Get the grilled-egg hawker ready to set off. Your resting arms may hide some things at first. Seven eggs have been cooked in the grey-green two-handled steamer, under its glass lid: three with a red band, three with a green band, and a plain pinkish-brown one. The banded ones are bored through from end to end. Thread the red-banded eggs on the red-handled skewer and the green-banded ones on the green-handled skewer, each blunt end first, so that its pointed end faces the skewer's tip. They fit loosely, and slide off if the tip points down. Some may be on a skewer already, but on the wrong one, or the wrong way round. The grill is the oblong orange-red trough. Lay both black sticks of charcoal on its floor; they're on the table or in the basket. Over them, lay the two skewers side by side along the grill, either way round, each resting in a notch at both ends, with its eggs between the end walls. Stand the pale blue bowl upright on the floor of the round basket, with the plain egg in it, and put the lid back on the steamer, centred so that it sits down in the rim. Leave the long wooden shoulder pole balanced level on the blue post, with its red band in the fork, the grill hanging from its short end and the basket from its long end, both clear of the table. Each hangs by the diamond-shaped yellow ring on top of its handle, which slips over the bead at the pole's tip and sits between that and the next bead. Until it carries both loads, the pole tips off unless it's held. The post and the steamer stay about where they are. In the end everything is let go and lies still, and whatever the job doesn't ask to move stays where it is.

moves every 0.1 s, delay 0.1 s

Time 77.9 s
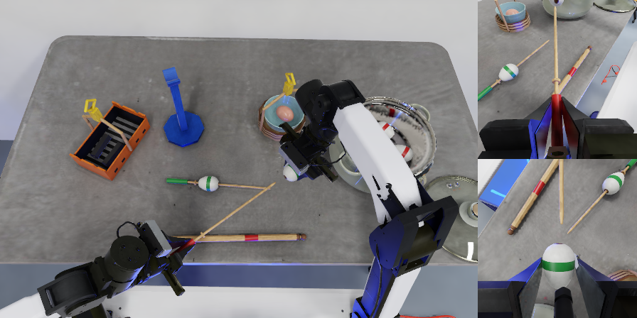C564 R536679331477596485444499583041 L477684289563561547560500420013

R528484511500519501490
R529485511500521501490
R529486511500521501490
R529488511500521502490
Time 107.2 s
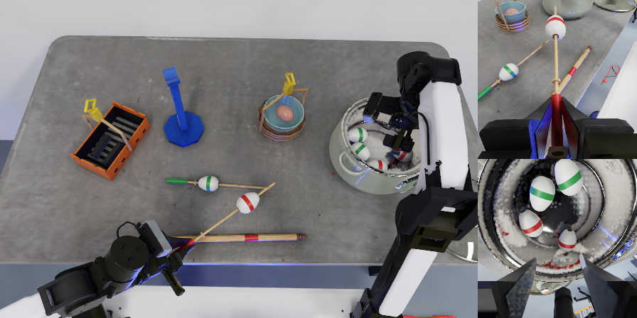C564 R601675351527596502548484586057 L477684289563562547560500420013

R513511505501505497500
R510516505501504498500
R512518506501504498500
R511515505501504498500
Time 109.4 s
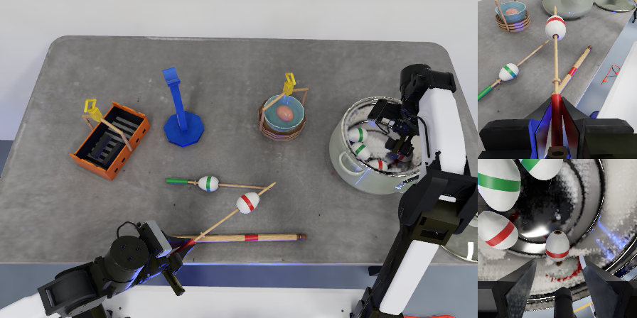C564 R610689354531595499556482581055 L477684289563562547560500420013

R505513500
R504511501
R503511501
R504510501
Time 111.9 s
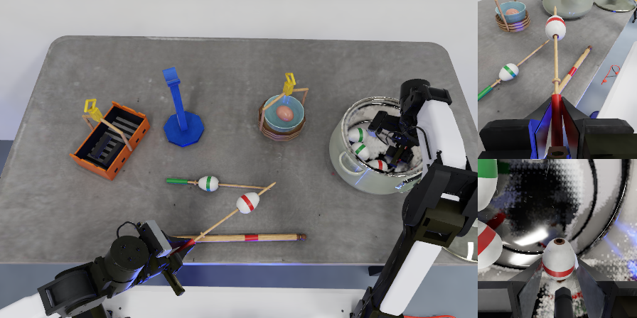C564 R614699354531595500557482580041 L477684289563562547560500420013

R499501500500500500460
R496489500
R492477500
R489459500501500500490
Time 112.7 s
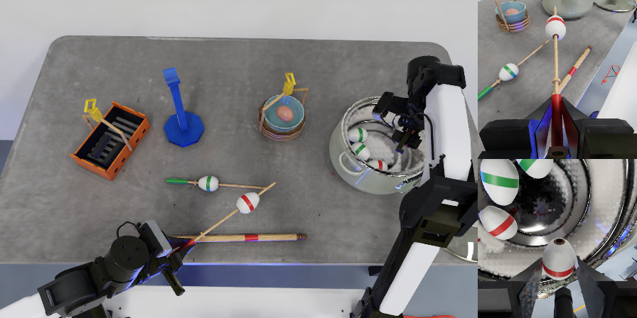C564 R609679354532595504558478579041 L477684289563562547560500420013

R474480479506518506490
R471490479506520508490
R471491481506520508490
R472492482506520508490
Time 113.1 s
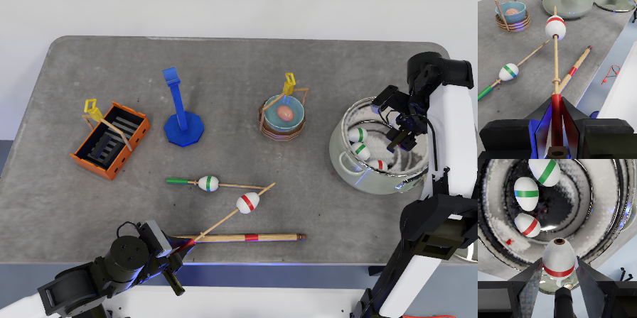C564 R601671347526597504574478563041 L477684289563562547560500420013

R472493483506521507490
R472494485505521507490
R472495486504521507490
R472497487503522507490
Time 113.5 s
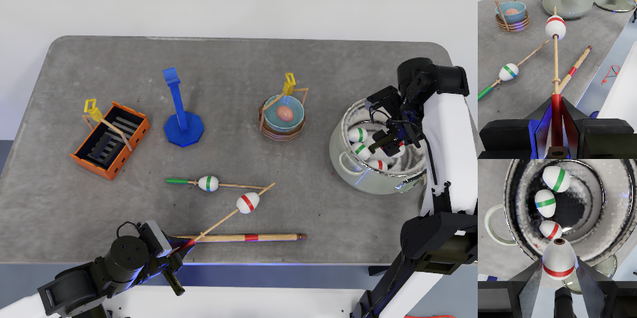C564 R590669341518598505589482542041 L477684289563562547560500420013

R472497488503522507490
R472497489502522507490
R472498490502522507490
R472499490501522507490
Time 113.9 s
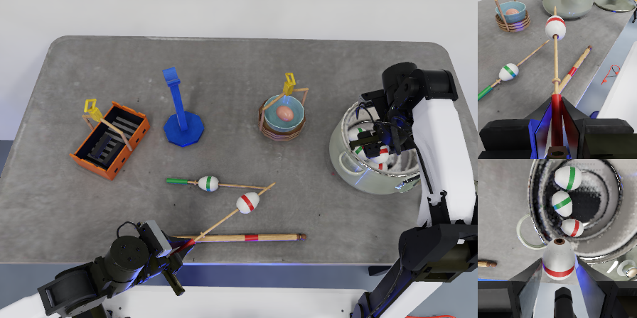C564 R580669337510599503598489517041 L477684289563562547560500420013

R473499491501522507490
R473500492501522507490
R473500493500522507490
R473501495500521506490
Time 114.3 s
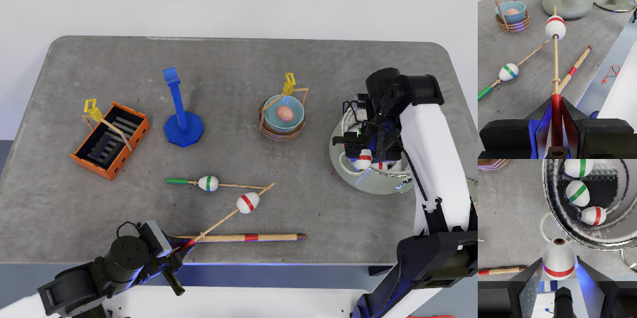C564 R570670333502600501600498491041 L477684289563562547560500420013

R473502497500522506490
R473503498499522506490
R473503499498522506490
R474505501497522505490
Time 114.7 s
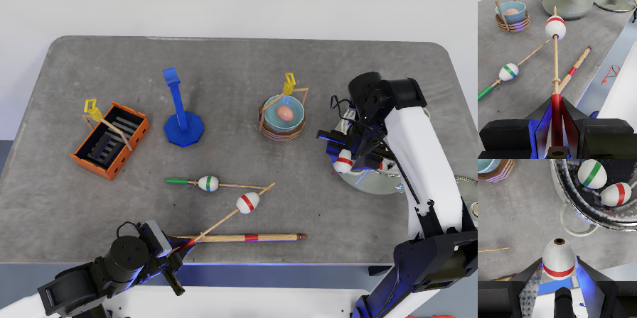C564 R558672331493600499593506463041 L477684289563562547560500420013

R474507502497522505490
R474509503496521504490
R474509504495521504490
R473509505495521504490
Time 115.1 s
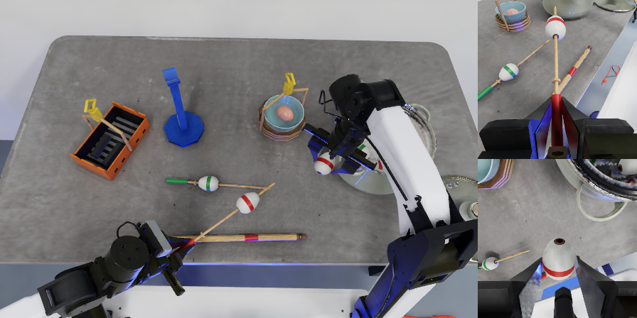C564 R548676332486599495580508440041 L477684289563562547560500420013

R473508506495522505490
R474506501497517504490
R477504496498512502490
R481502494499508501490
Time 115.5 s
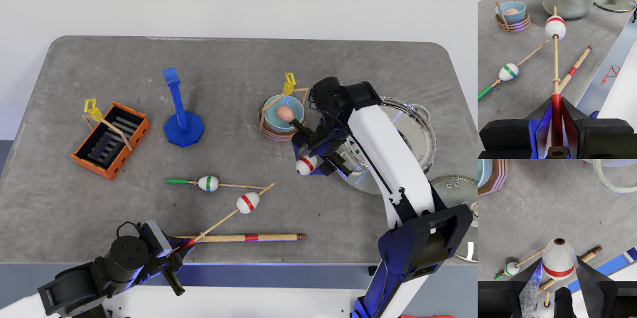C564 R539679333480598493566508426041 L477684289563562547560500420013

R485500495499506501490
R489500496500505500490
R492499496500503500490
R494498496
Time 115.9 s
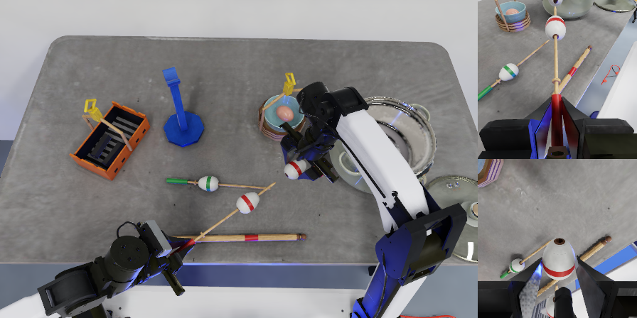C564 R533680331478597493561508421041 L477684289563562547560500420013

R494498495
R494498495
R494498495
R495498496
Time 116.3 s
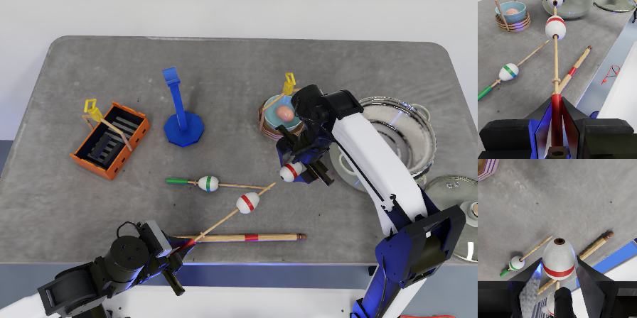C564 R530680329478597493561508421041 L477684289563562547560500420013

R498498498
hold
R501498500
hold
R501498499
hold
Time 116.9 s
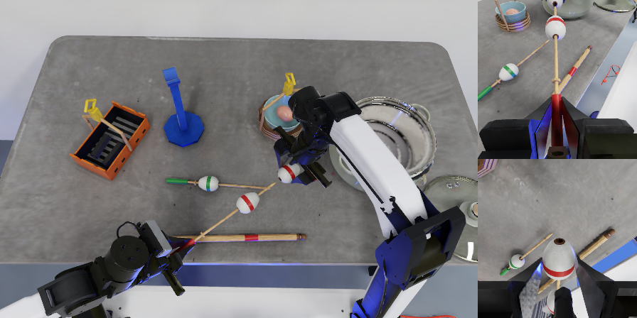C564 R530680329478597493560508421041 L477684289563562547560500420013

hold
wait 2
R498501499501500499506
R495502498
R494501498
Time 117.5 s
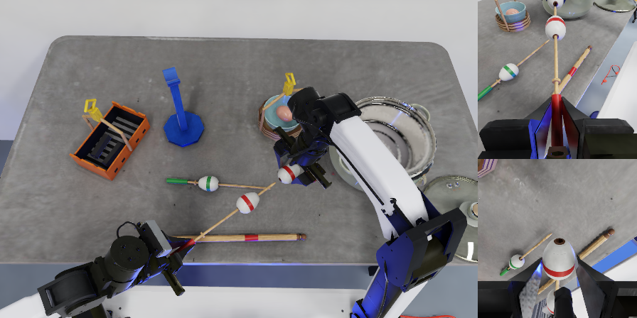C564 R529680328479597494560508421041 L477684289563562547560500420013

R496500498
R498500498
R498500498
R498500499
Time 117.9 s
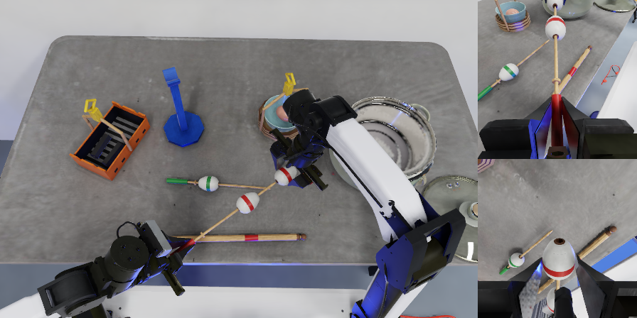C564 R528680327479598494560508421041 L477684289563562547560500420013

R498500499
R498500498
R497500498
R497500498
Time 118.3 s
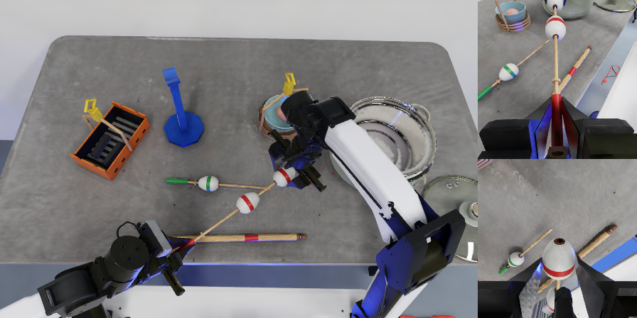C564 R527680326479598494560508421041 L477684289563562547560500420013

R496501498
R495501497
R494500496
R494500495
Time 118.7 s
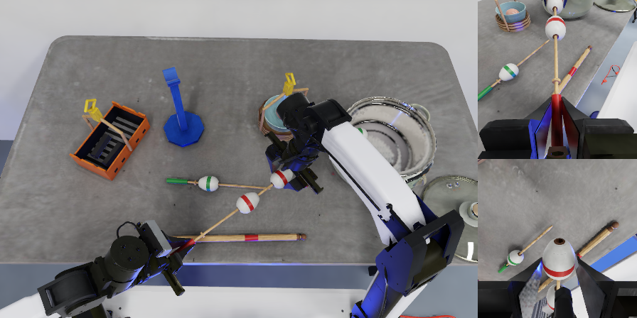C564 R525681325479598494560508421041 L477684289563562547560500420013

R493500495
R491501493
R489501492
R487500491
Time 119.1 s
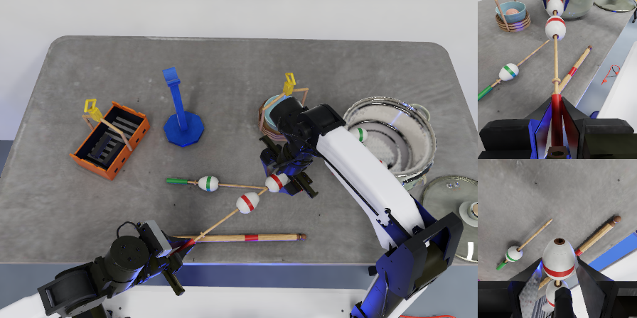C564 R522681323479598494561508421041 L477684289563562547560500420013

R486500491
R486501490
R487501490
R487501491
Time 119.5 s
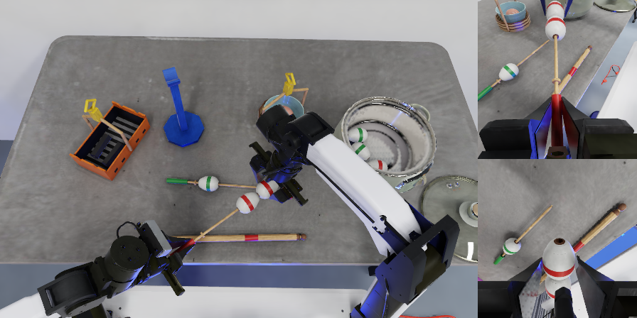C564 R516681319479598494561508421041 L477684289563562547560500420013

R486501490
R485501490
R487500491
R491500494
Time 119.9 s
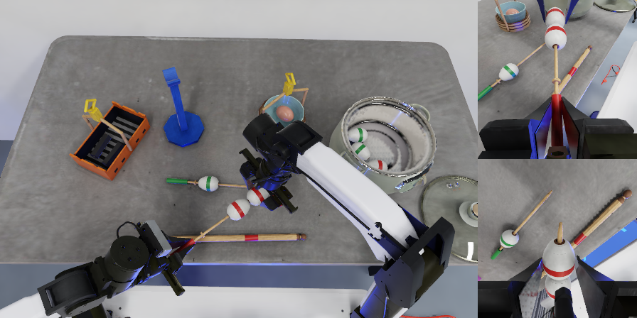C564 R511681315479598494561508421041 L477684289563562547560500420013

R493501495
R493501495
R493501495
R493501496
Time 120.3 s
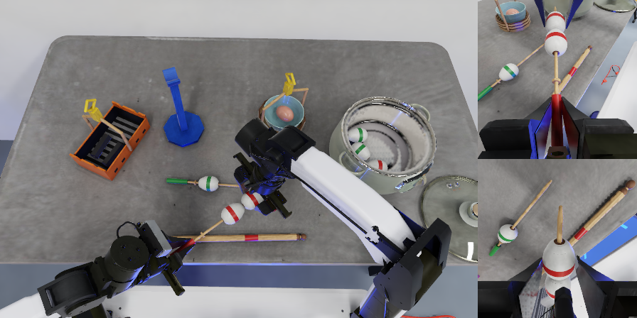C564 R508682312479598494560508421041 L477684289563562547560500420013

R495501497
R495501497
R495501497
R496501497
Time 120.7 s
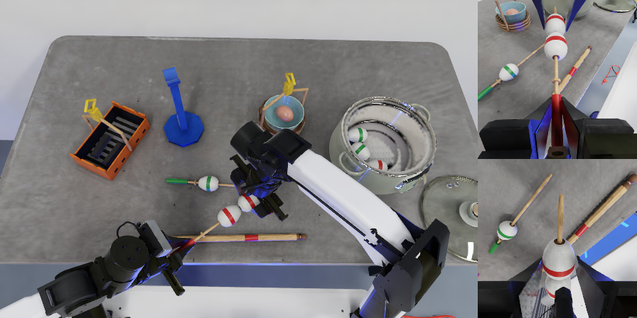C564 R506682311479598494560508421041 L477684289563561547560500420013

R498501499
hold
hold
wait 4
R499500500499500500517
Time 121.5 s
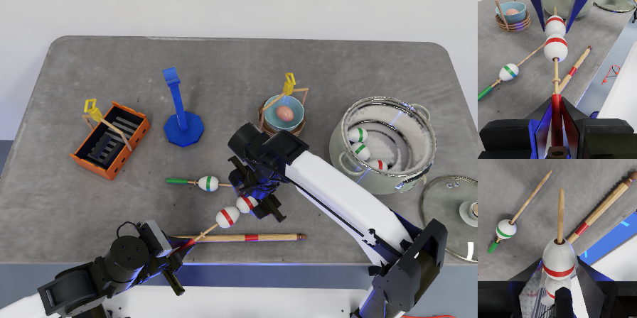C564 R506682311479598494560508421041 L477684289563561547560500420013

R499500500499500500517
R500500500500500500511
hold
hold
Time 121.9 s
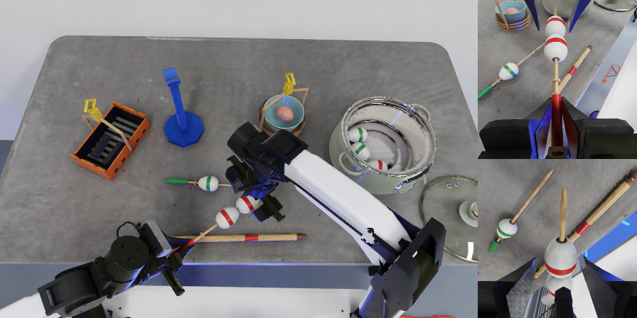C564 R505682311479598494560508421057 L477684289563562547560500420013

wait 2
R504488500
R507476501
R519476506500503499500
R531483510499506498500
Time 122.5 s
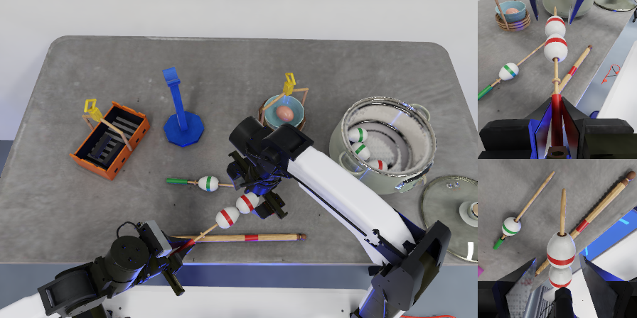C564 R507676311478597495559509420057 L477684289563562547560500420013

R532488510499506498500
R532494511499506498500
R534499512499507498500
R537502514499508497500
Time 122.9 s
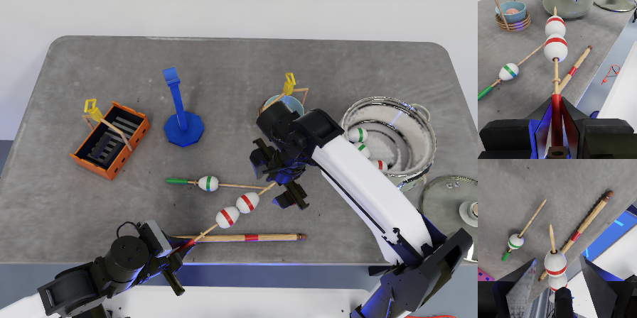C564 R519672316479598496551507414057 L477684289563562547560500420013

R537503514500508497500
R537503513500508497500
R537502514500508497500
R537502514500508497500
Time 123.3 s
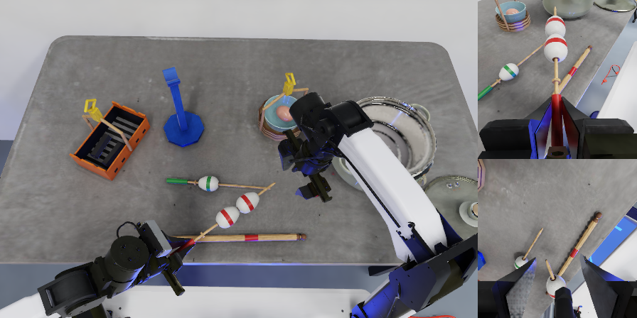C564 R533673322482598498540505408057 L477684289563562547560500420013

R537503513500507497500
R537503513500507497500
R537502513499508498500
R537503513499508498500
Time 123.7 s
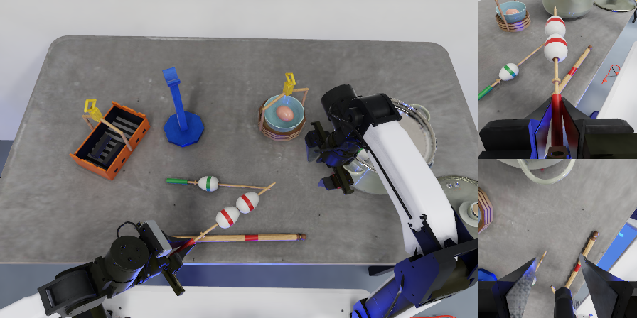C564 R548674329484599500527504404057 L477684289563562547560500420013

R536503514499508497500
R522501508500504498500
R523502508500504498500
R529502511500506498500
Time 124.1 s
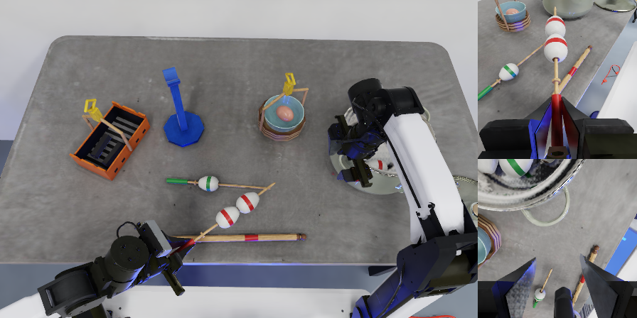C564 R558675333486599501519504402057 L477684289563562547560500420013

R537502514500508497500
R537502514499508497500
R537503513499508498500
R537503512499508498500
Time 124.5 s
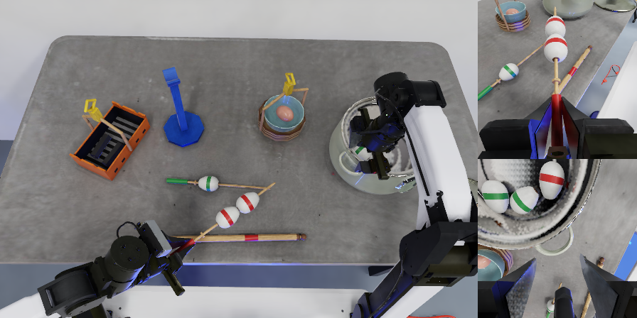C564 R573676339489599503506503400057 L477684289563562547560500420013

R537503513499508497500
R536503513499507497500
R536504512499507497500
R523502507499505498500
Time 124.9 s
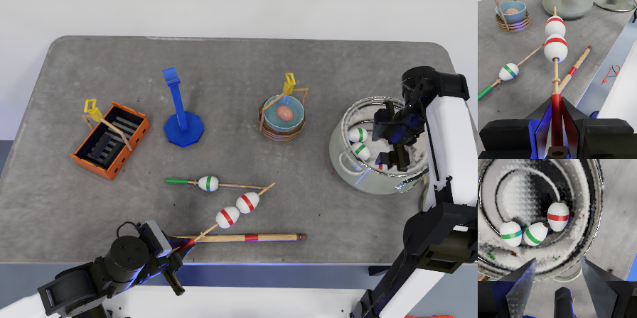C564 R587677344492600504495503400057 L477684289563562547560500420013

R516509504496503499500
R513515503493503500500
R515518503492503500500
R513514502494503500500
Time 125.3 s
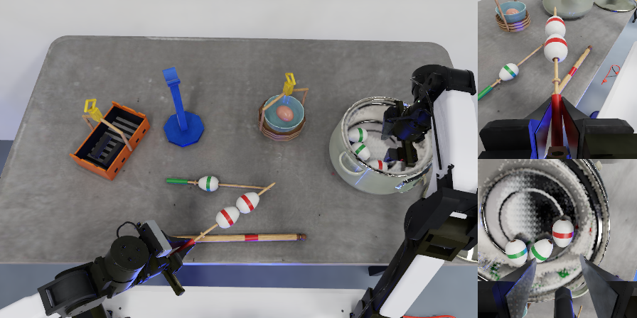C564 R592681347493600498490497400057 L477684289563562547560500420013

R510510501495502500500
R507506500496501500500
R504507499496500500500
R503508498496500500500
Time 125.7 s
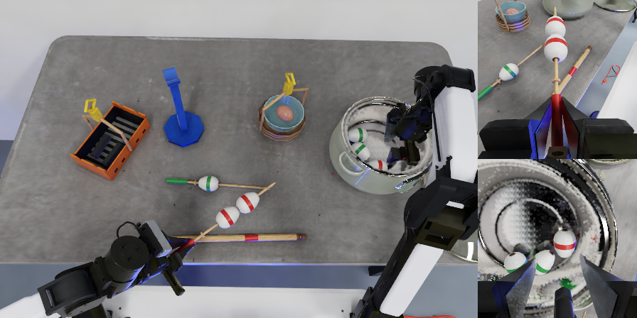C564 R594684348492600495489494401057 L477684289563562547560500420013

R502509498496500500500
R502509498496500500500
R502509498496500500500
R502507498496500500500
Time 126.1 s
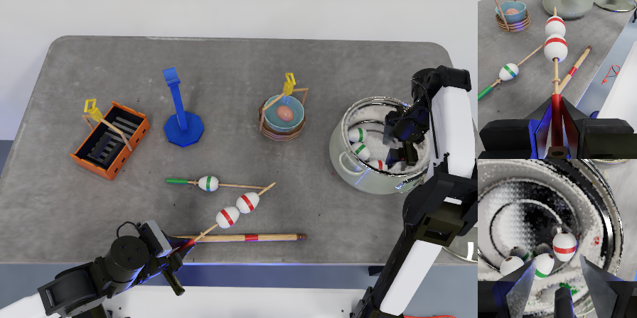C564 R594687348491599490489489401057 L477684289563562547560500420013

R502504498
R502502498
R502501498
R502501498
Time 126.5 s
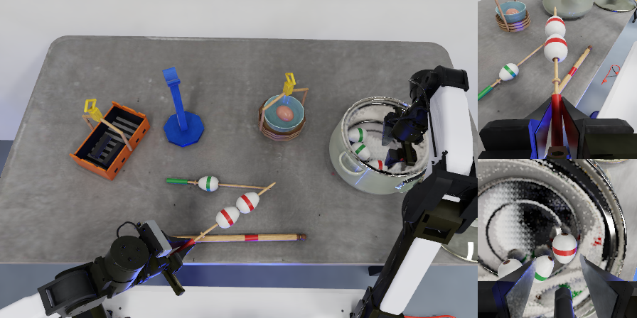C564 R594688348491599489489488401057 L477684289563562547560500420013

R502501498
R502502498
R502502498
R502502498
R502502498
R502502498
R501501498
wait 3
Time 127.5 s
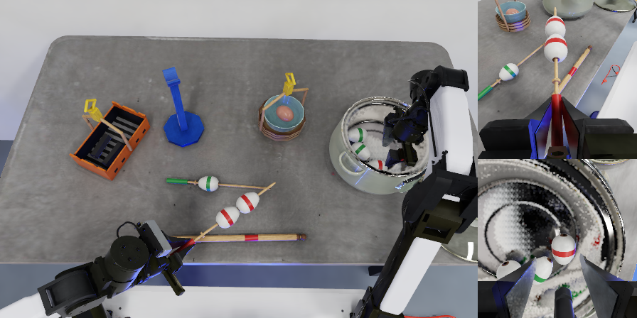C564 R595688347491599488488487401057 L477684289563562547560500420013

R498509497497501499492
R497516495494502499492
R496514497495502499495
R497512498496502499500
R498510498496501499500
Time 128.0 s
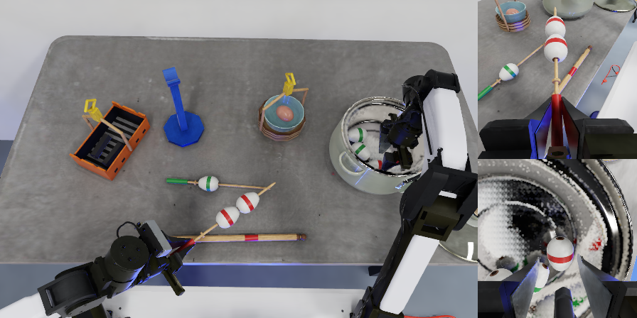C564 R594693345492598482488481403050 L477684289563562547560500420013

R498511498496501500500
R499508498496501500500
R499507497496501500500
R498507497496500501500
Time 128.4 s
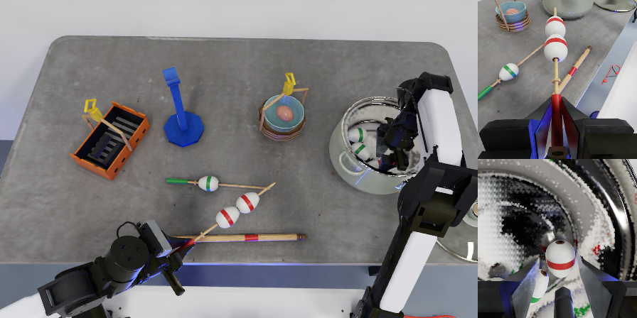C564 R594697344492597476487476404050 L477684289563562547560500420013

R498507497497500501500
R498506498497500501500
R498504499
R498502499
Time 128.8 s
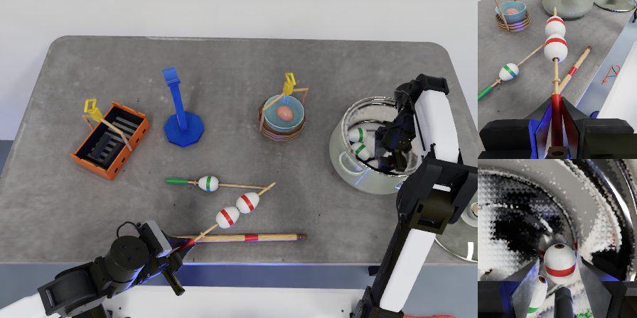C564 R593699344491596473487472405050 L477684289563562547560500420013

hold
hold
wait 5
R499499500500500500460
R499499500500500500460
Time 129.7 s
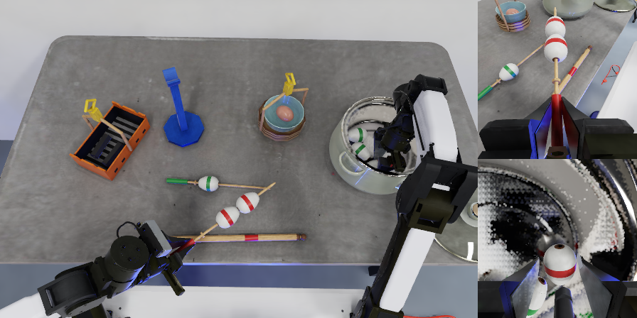C564 R593699344491596473487472405041 L477684289563562547560500420013

R500499500500500500460
R500499500500500500460
R500499500500501500460
R502488504505501499490
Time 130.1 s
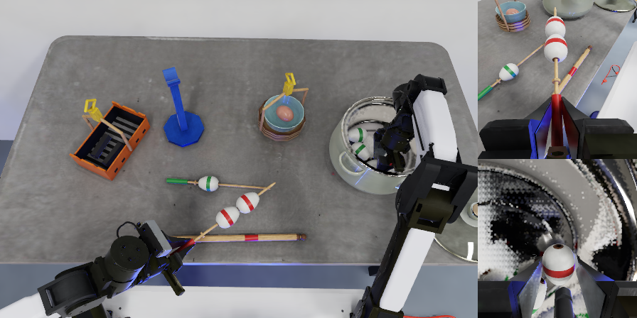C564 R593699343491596472487471405041 L477684289563562547560500420013

R503476508510500498490
R504460510516500497490
R504453511520500496490
R501453508519496496490
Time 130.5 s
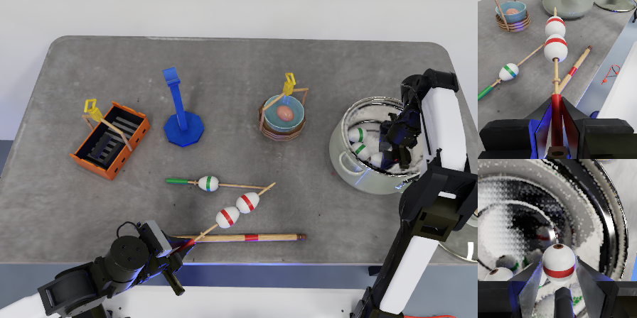C564 R593689346494599486486485402041 L477684289563562547560500420013

R498457505517493497490
R495471502512486498490
R492481501508481498490
R490490501504478498490
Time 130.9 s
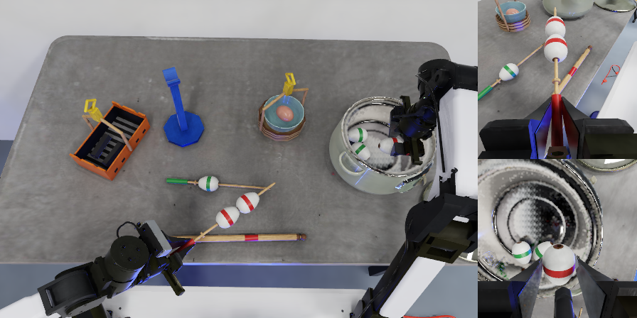C564 R592674346498600504496504400041 L477684289563562547560500420013

R490492501503478498490
R491493500502478498490
R492493500502478497490
R492494500502477497490
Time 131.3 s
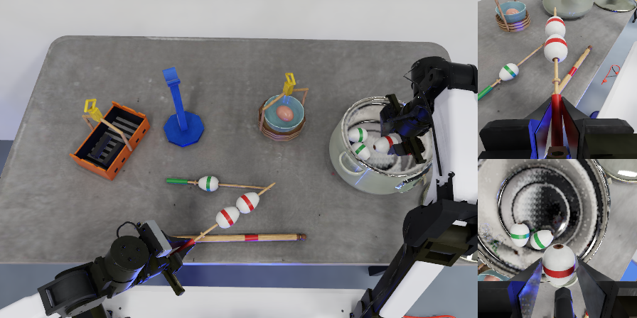C564 R588672346498600505522505403041 L477684289563562547560500420013

R492494500502477497490
R492494500502478497490
R492494500502478497490
R492495500502478497490
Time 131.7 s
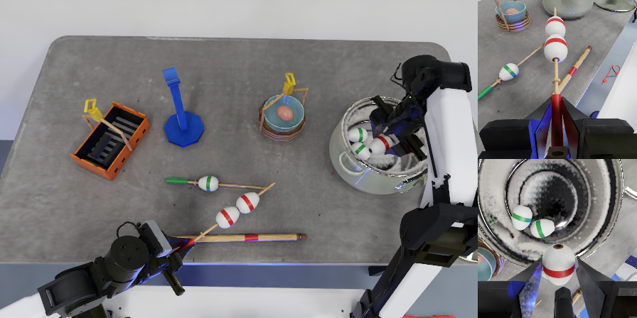C564 R584671345499600505548505413041 L477684289563562547560500420013

R492495500502477497490
R492496500502477498490
R492496500502478498490
R491496500502478498490
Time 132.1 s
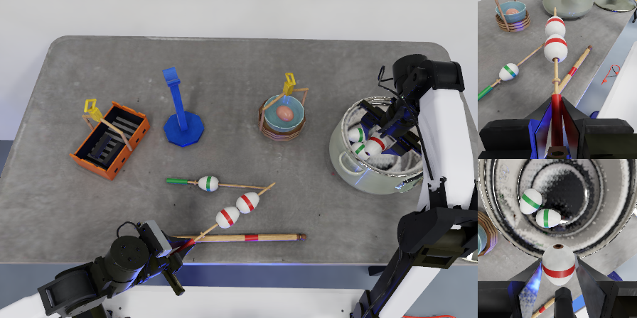C564 R580670344499600505573504431041 L477684289563562547560500420013

R491496500501477497490
R491497501501477497490
R491497501502478498490
R491497501502478498490
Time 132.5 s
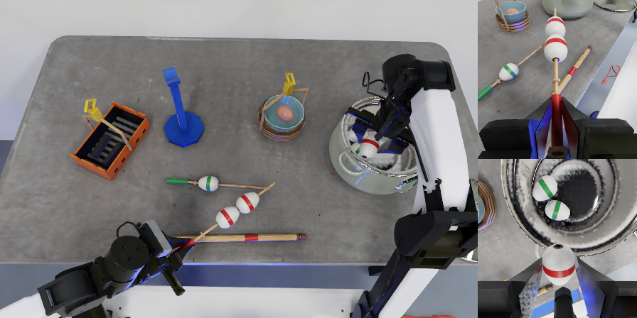C564 R576669342501600504589501454041 L477684289563562547560500420013

R491497501502478498490
R495498502502485499490
R496498502502487499490
R495498502502486499490
